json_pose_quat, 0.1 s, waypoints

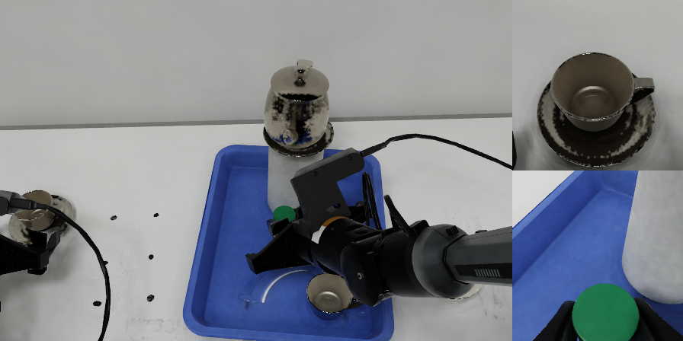R 433 -31 69, 72 39 -58, 47 -88 -1, 29. L 446 334 49, 81 -16 -57, -20 -98 0, 99. Camera 13 -1 620, 68 1 -73, -1 -100 -3
{"right": {"position": [0.433, -0.031, 0.069], "rotation": [0.116, -0.862, -0.214, -0.446], "gripper": 0.029}, "left": {"position": [0.446, 0.334, 0.049], "rotation": [0.045, 0.881, -0.087, 0.462], "gripper": 0.099}}

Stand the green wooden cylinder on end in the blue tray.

{"right": {"position": [0.433, -0.030, 0.066], "rotation": [0.117, -0.860, -0.209, -0.450], "gripper": 0.016}, "left": {"position": [0.446, 0.334, 0.048], "rotation": [0.047, 0.881, -0.088, 0.462], "gripper": 0.100}}
